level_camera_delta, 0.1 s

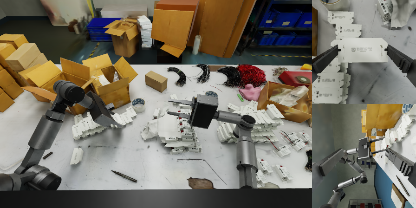R 62 482 414, -97 1 24, 1 100 1, 76. L -201 609 441, 36 90 23, 54 0 -84, 79. Base. Head 0 48. Camera 716, 0 74 67, 100 0 0

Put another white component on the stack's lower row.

R500500500500500500499 L518503541500505500459 B500500500
